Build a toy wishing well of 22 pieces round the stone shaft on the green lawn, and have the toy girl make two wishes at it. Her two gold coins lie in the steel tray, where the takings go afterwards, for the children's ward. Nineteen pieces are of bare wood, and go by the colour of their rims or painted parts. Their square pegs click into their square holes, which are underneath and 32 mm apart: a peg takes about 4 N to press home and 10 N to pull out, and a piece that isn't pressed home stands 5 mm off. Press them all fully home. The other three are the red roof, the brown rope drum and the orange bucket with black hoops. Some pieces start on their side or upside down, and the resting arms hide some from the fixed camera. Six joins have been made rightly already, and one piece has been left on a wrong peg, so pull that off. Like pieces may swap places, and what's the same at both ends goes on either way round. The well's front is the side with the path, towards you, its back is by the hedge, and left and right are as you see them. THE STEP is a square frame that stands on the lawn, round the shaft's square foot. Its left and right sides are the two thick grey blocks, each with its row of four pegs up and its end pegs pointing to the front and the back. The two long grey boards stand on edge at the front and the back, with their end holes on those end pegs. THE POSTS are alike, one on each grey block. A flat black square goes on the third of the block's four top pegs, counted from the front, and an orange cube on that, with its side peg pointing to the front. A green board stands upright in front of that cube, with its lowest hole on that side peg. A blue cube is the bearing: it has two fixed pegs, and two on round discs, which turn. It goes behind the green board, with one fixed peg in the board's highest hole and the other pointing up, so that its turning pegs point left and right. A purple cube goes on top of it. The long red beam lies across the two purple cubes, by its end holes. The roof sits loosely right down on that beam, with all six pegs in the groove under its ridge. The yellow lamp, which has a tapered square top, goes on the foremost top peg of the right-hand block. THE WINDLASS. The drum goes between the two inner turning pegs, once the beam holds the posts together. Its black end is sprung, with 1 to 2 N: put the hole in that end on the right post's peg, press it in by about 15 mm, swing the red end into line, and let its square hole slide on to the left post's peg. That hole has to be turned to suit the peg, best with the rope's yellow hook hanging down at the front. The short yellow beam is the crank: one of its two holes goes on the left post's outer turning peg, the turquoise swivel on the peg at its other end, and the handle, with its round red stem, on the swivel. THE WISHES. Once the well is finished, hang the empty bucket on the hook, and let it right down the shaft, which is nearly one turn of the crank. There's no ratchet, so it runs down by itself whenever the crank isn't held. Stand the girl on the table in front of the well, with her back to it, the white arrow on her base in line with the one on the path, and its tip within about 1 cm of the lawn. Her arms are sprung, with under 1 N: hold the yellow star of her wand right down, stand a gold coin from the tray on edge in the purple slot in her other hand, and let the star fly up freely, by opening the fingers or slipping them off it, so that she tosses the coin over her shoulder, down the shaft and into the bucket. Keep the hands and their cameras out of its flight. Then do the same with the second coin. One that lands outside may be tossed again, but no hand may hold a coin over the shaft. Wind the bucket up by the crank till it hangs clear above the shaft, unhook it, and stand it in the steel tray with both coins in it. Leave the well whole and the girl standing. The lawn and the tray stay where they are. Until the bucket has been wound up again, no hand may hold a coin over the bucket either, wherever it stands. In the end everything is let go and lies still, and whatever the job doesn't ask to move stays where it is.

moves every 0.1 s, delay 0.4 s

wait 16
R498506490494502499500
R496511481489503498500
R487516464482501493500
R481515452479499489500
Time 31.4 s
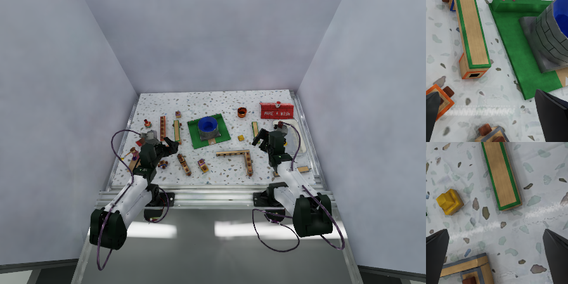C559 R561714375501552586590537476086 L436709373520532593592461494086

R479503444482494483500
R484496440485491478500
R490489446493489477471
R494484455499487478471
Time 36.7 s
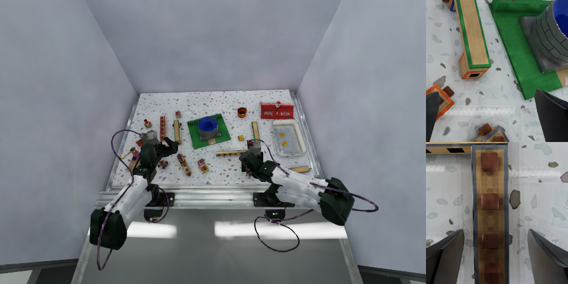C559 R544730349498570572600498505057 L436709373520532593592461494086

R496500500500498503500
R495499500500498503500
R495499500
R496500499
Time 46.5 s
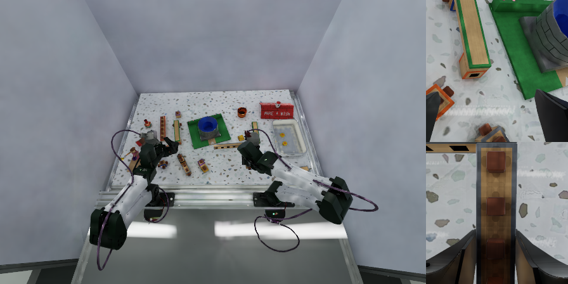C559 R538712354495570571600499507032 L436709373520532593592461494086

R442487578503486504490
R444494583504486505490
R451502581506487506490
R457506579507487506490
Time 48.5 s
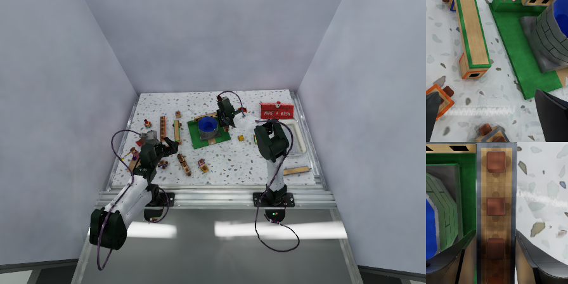C559 R511721415484572568597497525032 L436709373520532593592461494086

R492490502503496504490
R493490501503496504490
R494490501502496503490
R494490501502497503490
R495490501502497503490
R495490501502497503490
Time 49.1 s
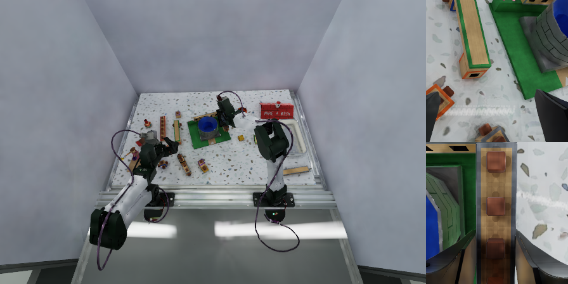C559 R510721415483571568596498526031 L436709373520532593592461494086

R495490501502497503490
R495490501502497503490
R495490501502497503490
R495490501502498503490
R496490501502498503490
R497491502503499503490
R497491502503499502490
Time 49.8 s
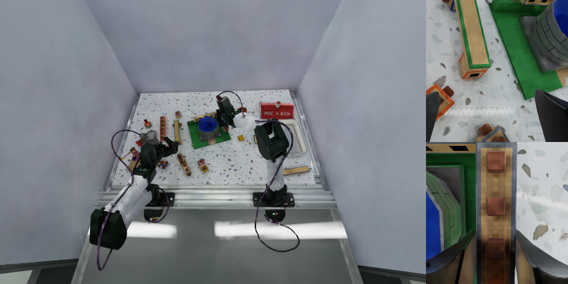C559 R510721415482571568596499527031 L436709373520532593592461494086

R498491502503499502490
R498491501
R498491501
R498491500
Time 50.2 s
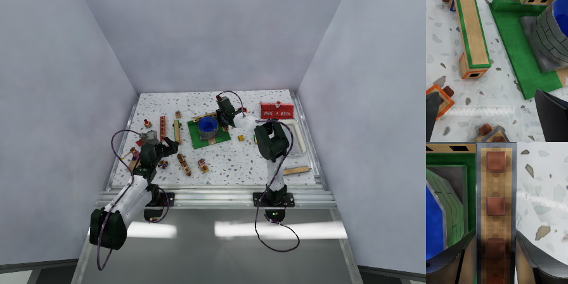C559 R509721415480571567596500528031 L436709373520532593592461494086

R498491500
R498491500
R498492500
R498491500
R498491500
R498491501
R499491501
R497491498502499502490
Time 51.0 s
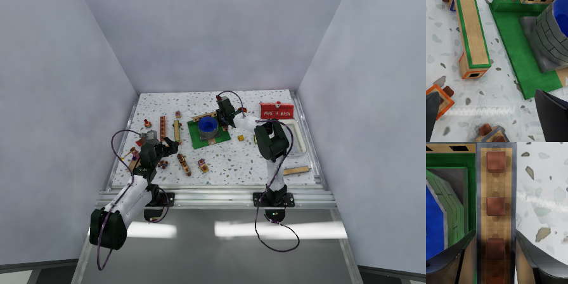C559 R509721416480571568596500529031 L436709373520532593592461494086

R495492496503499503490
R494496494502499503490
R493499494502499503490
R495504497501499502490
R496509497500499501490
R498505500
R499502501500500500490
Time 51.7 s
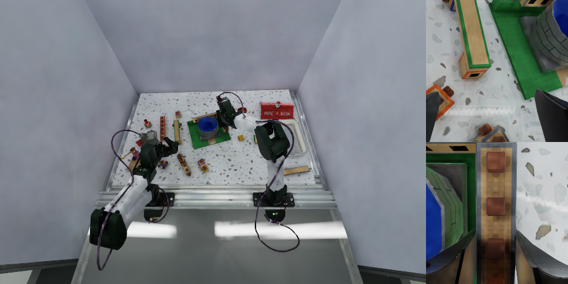C559 R510722415480571568596500529031 L436709373520532593592461494086

R499501501
R499501501
R499501501
R499501501
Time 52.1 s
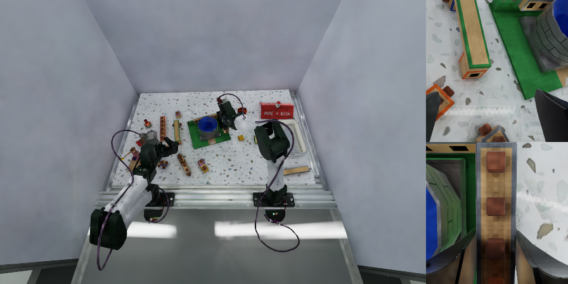C559 R510723414479571568596500529031 L436709373520532593592461494086

hold
R499501501
hold
hold
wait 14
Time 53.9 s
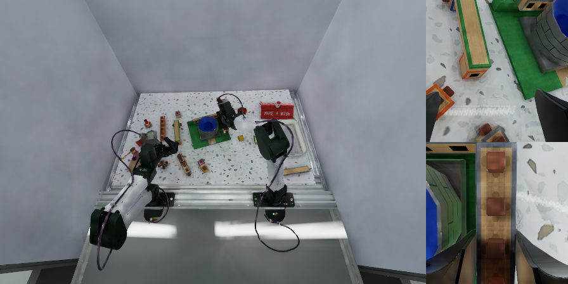C559 R510724414479571568596500529031 L436709373520532593592461494086

R498503499
R496506498
R496508498
R496508498
R497507499501501501490
R498507499
R499510498
R501514496
R502513496
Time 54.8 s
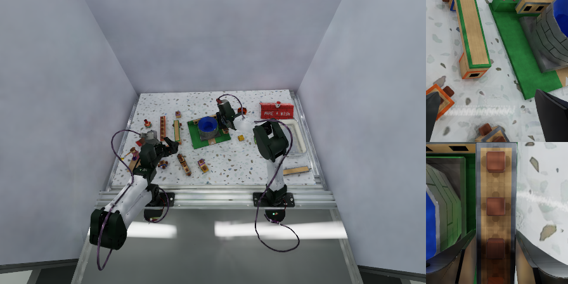C559 R509725414480571567596500529031 L436709373520532593592461494086

R503511496
R503509497
R502507496
R502507497
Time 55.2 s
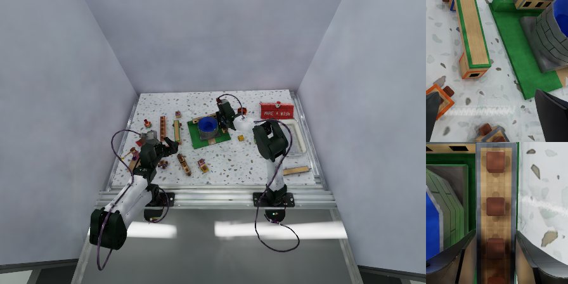C559 R509725415479570569596501529031 L436709373520532593592461494086

R502507496
R502507496
R502506497
R502506497
R503507497
R502506497
R503506497
R503506497
R503507497
R502506497
R502506497
R502506497
R502506497
R503506497
R503506497
R502506497
R503507497
R503507496
R503507496
R503507496
R503506497
R502505497
R502505497
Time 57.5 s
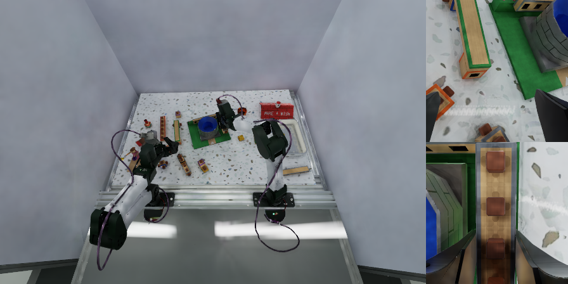C559 R509726415479570568596500529031 L436709373520532593592461494086

R502506497
R502506497
R502505497
R502505497
R502505497
R503495497
R503485497
R505481496
R506477496500503500490
R504475499502503501490
R503473501503503502490
R502476501503501501490
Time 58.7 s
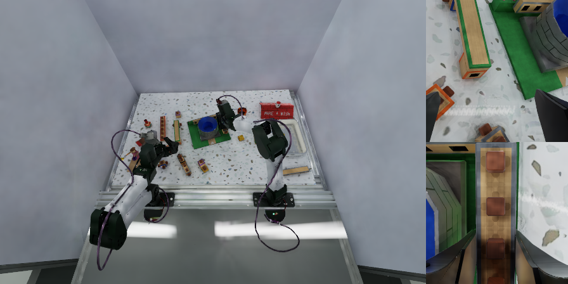C559 R509727415479571567596500529031 L436709373520532593592461494086

R501480501502500501490
R500481501
R500481501
R500481501
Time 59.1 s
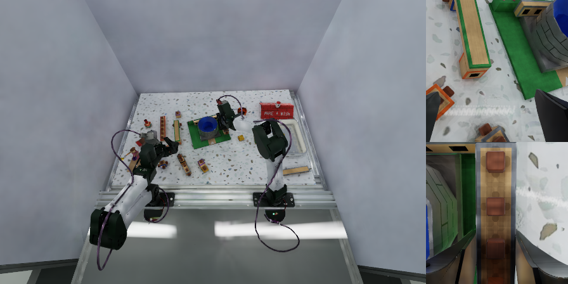C559 R510727414481573566596499528031 L436709373520532593592461494086

R500480501
R500481501
R500481501
R500482501502500502490
R500482501502500502490
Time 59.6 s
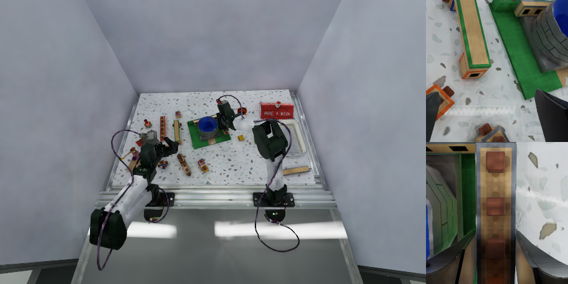C559 R510727414481573566596499528031 L436709373520532593592461494086

R500482501502500502490
R500482501503500502490
R500483501503500502490
R500484500502500502490
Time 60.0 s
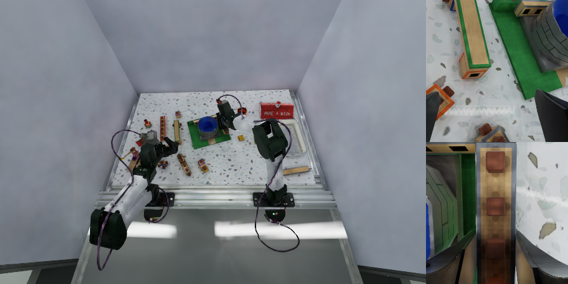C559 R510727414481573566596499528031 L436709373520532593592461494086

R500487500
R500490500
R500490500
R499490501
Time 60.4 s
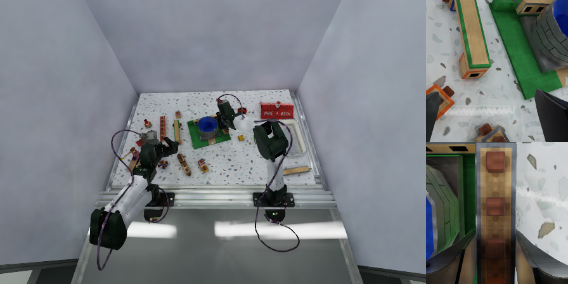C559 R510725414481572566596499528031 L436709373520532593592461494086

R499490501
R499490501
R500490501
R500491501
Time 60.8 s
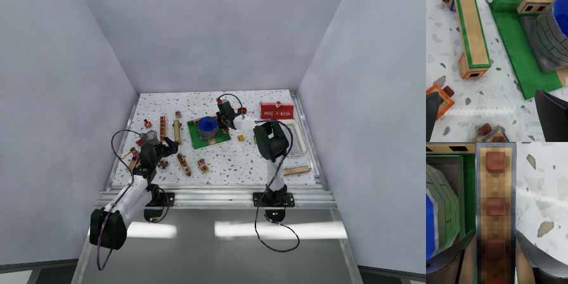C559 R510725414481572566596499528031 L436709373520532593592461494086

R499491501
R499491500
R499491500
R499491500
R499491500
R499492500
R499492501
R499492501
R499492500
R499492500
R499492500
R499492501
R499492500
R499493500
R499494500
R499495501
R499496500
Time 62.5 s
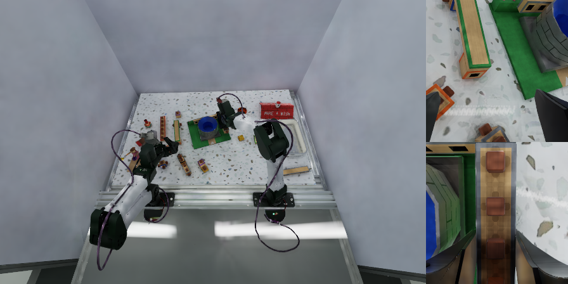C559 R510724414481572567596499528031 L436709373520532593592461494086

R499496500
R499496500
R499496501
R499502500
R499508500502499501490
R499511499
R499514499
R501517497
R501517497
R502519496499500500490
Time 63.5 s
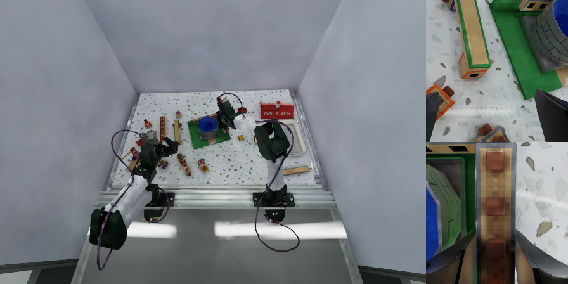C559 R510723414481571567596500528031 L436709373520532593592461494086

R502520495
R501516498
R500512500
R499511501
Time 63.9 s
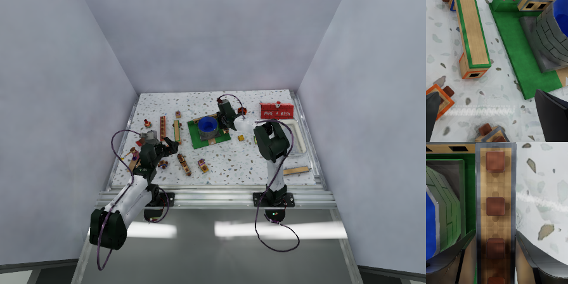C559 R510724414480570568596500528031 L436709373520532593592461494086

R499511500
R499511500
R499511500
R499511500
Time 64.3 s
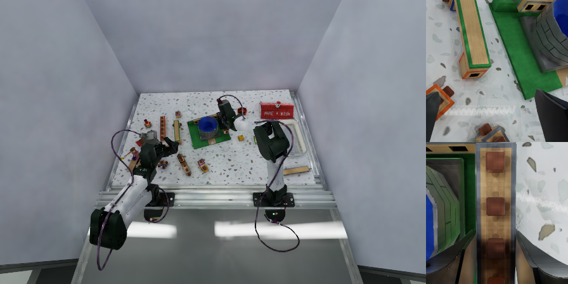C559 R510725414480570569596500528031 L436709373520532593592461494086

R499511500
R499510500
R499510500
R499509500
R499507500
R499506501
R498506501
R498504501
R498503501
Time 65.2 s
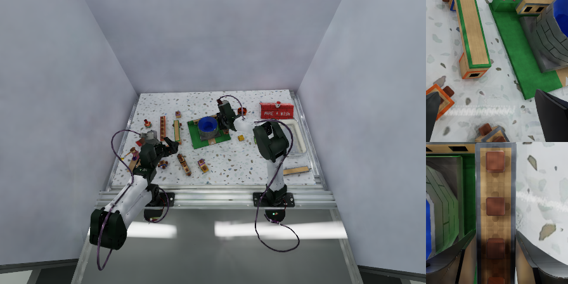C559 R510726414480571568596500528031 L436709373520532593592461494086

R498502501
R498502501
R498502501
R499502501
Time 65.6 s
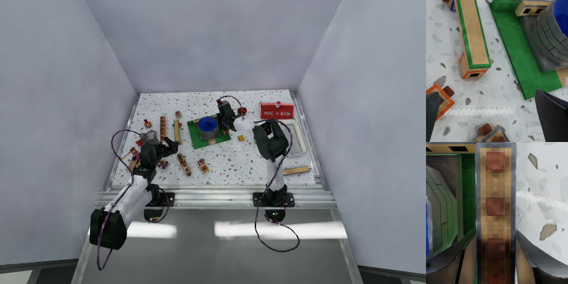C559 R510727414480571568596500528031 L436709373520532593592461494086

R499502501
R499502501
R498502501
R498502501
R499502501
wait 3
R499505500
R501510499
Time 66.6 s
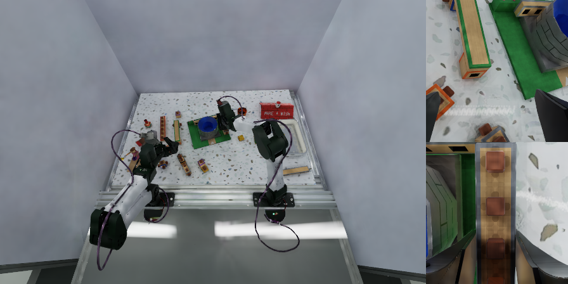C559 R510727414480571567596500528031 L436709373520532593592461494086

R501512499
R502514497
R503515495
R504517495
R504520495
R504522494
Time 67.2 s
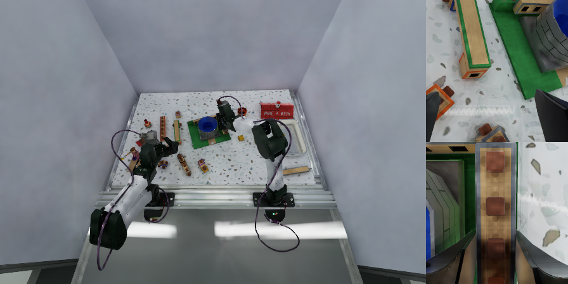C559 R509728415479570568596501528031 L436709373520532593592461494086

R507527490496500498490
R509532485493500496490
R509531486493500496490
R509530486492500496490
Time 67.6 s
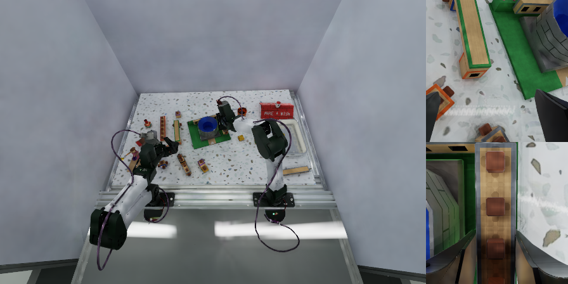C559 R509728415479570569596501528031 L436709373520532593592461494086

R509530486492500496490
R509530486492500496490
R509529486493500496490
R509529486493500496490
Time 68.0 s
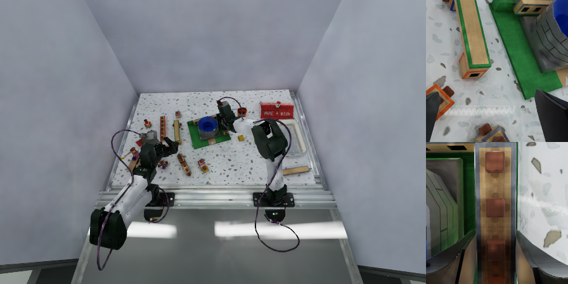C559 R509729415479569569596501528031 L436709373520532593592461494086

R509529486493500496490
R509529486492500496490
R509529486492500496490
R506506490495500498490
R502483493498500499490
R504481492495500498490
R505478492492501497490
R503477498494501498490
R501481501496501499490
R503491498497501499490
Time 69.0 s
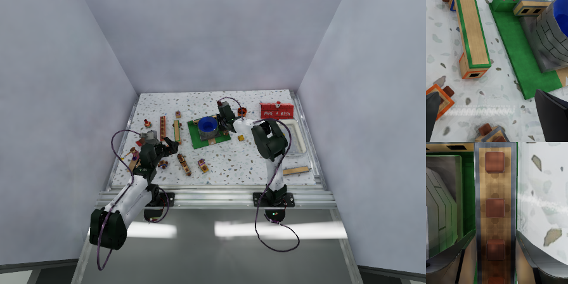C559 R510729414480570568596500528031 L436709373520532593592461494086

R505499494496501498490
R506504492496501498490
R505503493496501498490
R504502495497501499490
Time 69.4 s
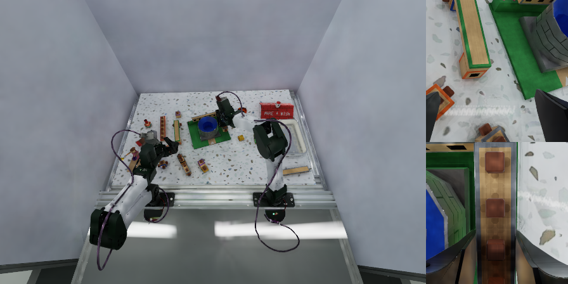C559 R508722416480571567596501528031 L436709373520532593592461494086

R504501495
R504501495
R504501496
R504501496
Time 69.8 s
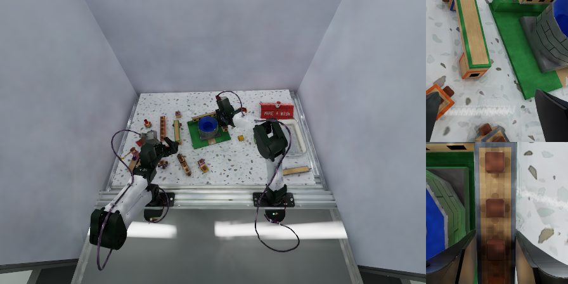C559 R509722416480572566596500528031 L436709373520532593592461494086

R504501496
R504501496
R504501495
R503501496
R502500497
R501499498
R501499498
R501498498
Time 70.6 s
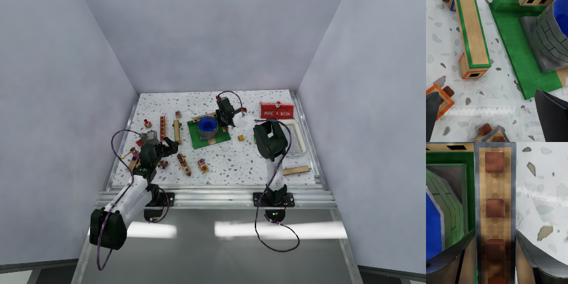C559 R509723415481573565596500528031 L436709373520532593592461494086

R501498498
R501498498
R501498498
R501498498
R501498499
R501498498
R501498498
R501498499
R501498499
R501498499
R502499496
R504501494
R505506493499500499490
R505511492498500499490
R504508494
R501503498500500500490
R501502499
R501501499
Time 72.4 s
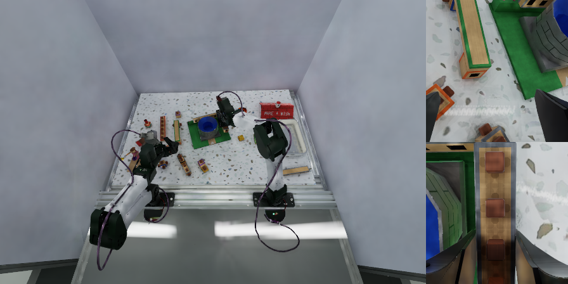C559 R510723415481574565596500528031 L436709373520532593592461494086

R501501499
R501502499
R501502499
R501502499
R500502498
R500501498
R500502498
R500502498
R500502498
R500501498
R500502498
R501502498
R501502498
R501502498
R501502497
R501502498
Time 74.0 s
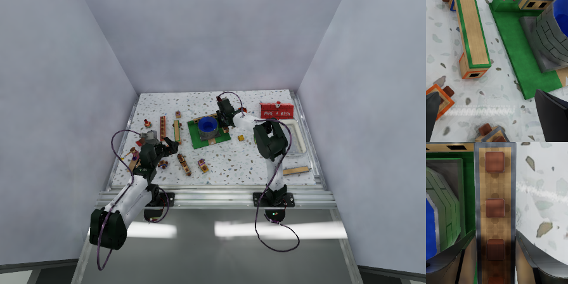C559 R510724415482574564596500527031 L436709373520532593592461494086

R501502498
R501502497
R501502497
R501502497
R501502497
R501502498
R501502498
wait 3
R501505498
R502510496499499499490
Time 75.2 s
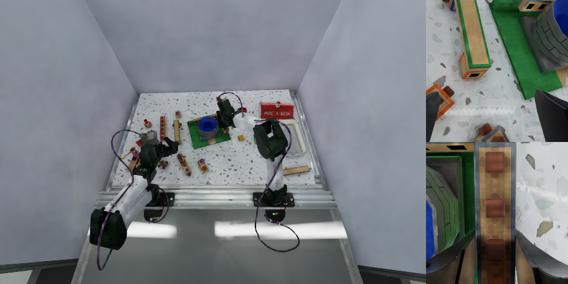C559 R510724414482574564596500527031 L436709373520532593592461494086

R501512496
R500509498
R501511497
R502513497
R501509499
R499504501499500499490
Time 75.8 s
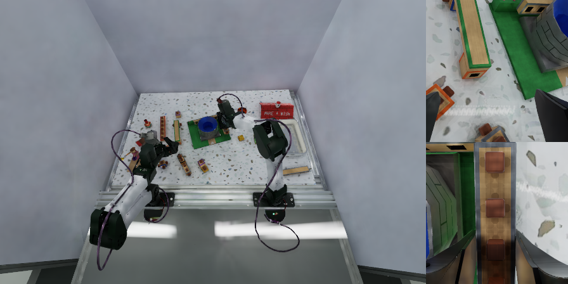C559 R510726414482574564596500527031 L436709373520532593592461494086

R499503501
R499503501
R500503501
R500503501
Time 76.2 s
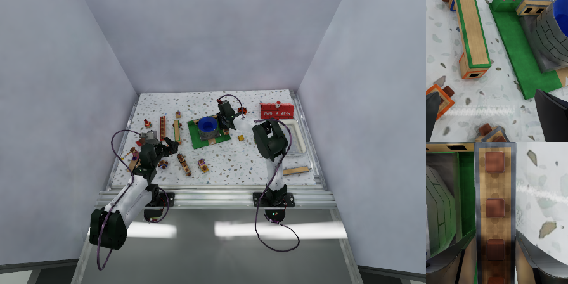C559 R510727414481574565596500527031 L436709373520532593592461494086

R500503501
R500503501
R500503501
R500503501
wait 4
R499499503
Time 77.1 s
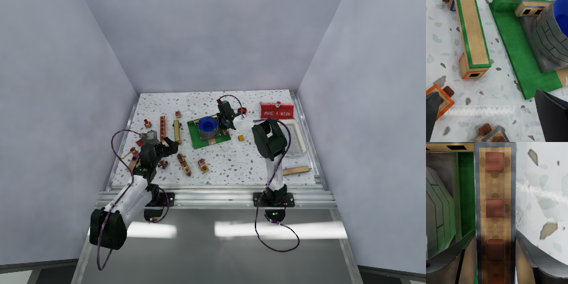C559 R510728414482574564596500527031 L436709373520532593592461494086

R498500505501499500490
R499507502500499500490
R502514498499499499490
R501514497
R501514497
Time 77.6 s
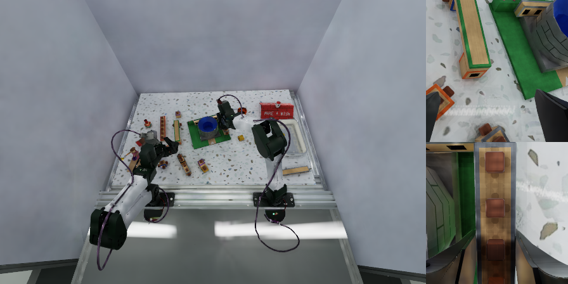C559 R510728414482575564596500527031 L436709373520532593592461494086

R504518492497499498490
R507522487495499496490
R507522487495499496490
R508521487495499496490
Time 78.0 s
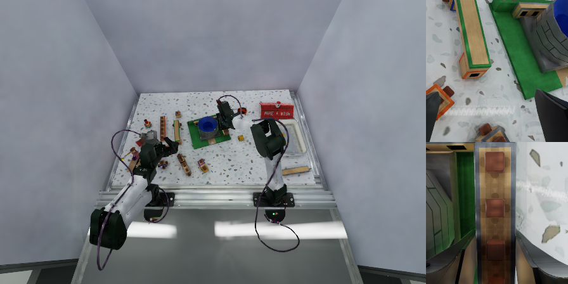C559 R510730414482575563596500527031 L436709373520532593592461494086

R508521487495499496490
R508521487495499496490
R508521487495499496490
R508521487495499496490
R508521487495499497490
R508520487495499496490
R508518487494499496490
R508518487494499496490
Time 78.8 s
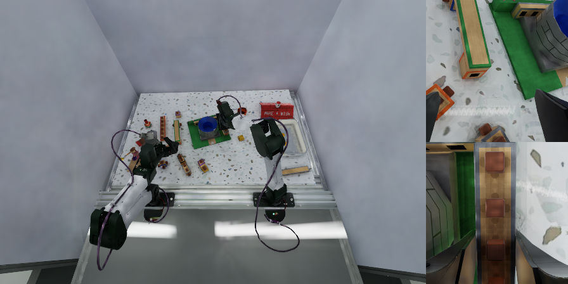C559 R510731415482575563596500527031 L436709373520532593592461494086

R508518487494499496490
R505513491496499497490
R503507494497499498490
R502504497499500499490
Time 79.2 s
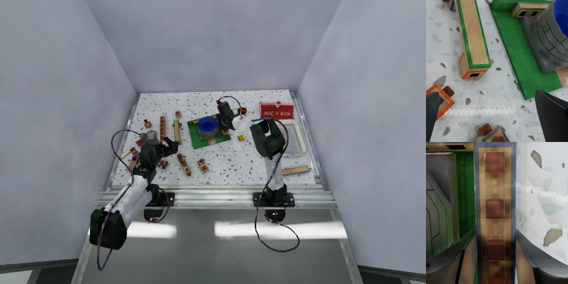C559 R510731415482574564596500527031 L436709373520532593592461494086

R500500500500500500490
R500500500500500500514
R500500500500500500507
R500500500500500500507
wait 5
